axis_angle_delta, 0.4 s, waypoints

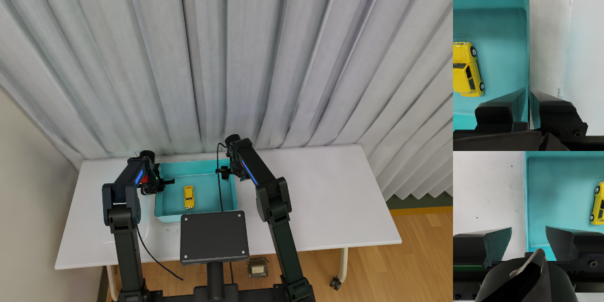R 445 -83 128, -2 10 -99, -2 99 10, 51. L 432 244 66, 0 -10 -99, -4 99 -10, 3. Camera -81 -19 1134, 56 -3 -83, -5 -100 0

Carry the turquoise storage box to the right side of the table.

right position: -0.2 0.0 -6.7; rotation: 0.02 -0.05 1.00 0.6; gripper: 5.1
left position: -0.3 -0.1 -0.4; rotation: -0.16 0.80 -0.57 0.9; gripper: 0.0
